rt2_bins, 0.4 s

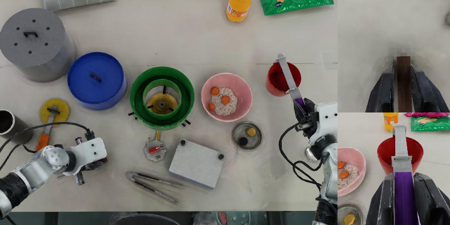R 384 -299 133, 87 33 -36, 35 -94 1, 20. L 220 174 19, 20 -46 -86, -90 -43 2, 14. Camera 93 -16 923, 29 3 -96, 10 -99 0

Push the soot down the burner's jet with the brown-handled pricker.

0 128 128 128 128 128 128 255 131 132 123 129 127 78 255
